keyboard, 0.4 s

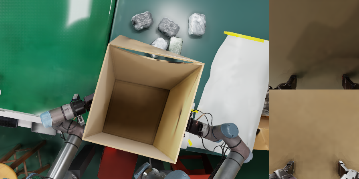R 161 1185 -204, -89 -27 37, 31 23 92, 88. L -177 1199 -101, 89 30 34, -12 88 -46, 88. Camera 1508, -2 100 -5, 100 2 0

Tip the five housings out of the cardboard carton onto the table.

R> f15 s2 i4 l1 L> f14 s2 i4 l1 x1
